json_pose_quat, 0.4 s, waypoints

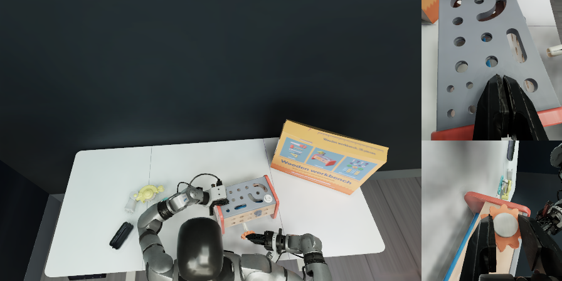R 125 -157 136, 26 88 -39, 9 38 92, 26. L 259 -80 166, 4 -79 -61, -100 -4 -1, 2. Camera -96 -23 1140, 56 -1 -83, -5 -100 -2
{"right": {"position": [0.125, -0.157, 0.136], "rotation": [0.083, 0.109, 0.826, 0.546], "gripper": 0.026}, "left": {"position": [0.259, -0.080, 0.166], "rotation": [0.299, 0.647, -0.623, 0.322], "gripper": 0.002}}

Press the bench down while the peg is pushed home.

{"right": {"position": [0.127, -0.157, 0.135], "rotation": [0.079, 0.115, 0.824, 0.549], "gripper": 0.000}, "left": {"position": [0.261, -0.077, 0.150], "rotation": [0.290, 0.657, -0.621, 0.312]}}
